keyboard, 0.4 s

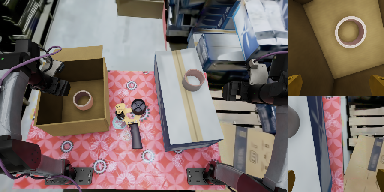R 359 547 276, 0 89 46, 100 2 -3, 93. L -342 632 327, 4 98 20, 97 0 -23, 75. Camera 850, 2 90 43, 100 -2 0

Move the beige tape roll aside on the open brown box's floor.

L> d6 f39 w27 k6 e7 j2 x28
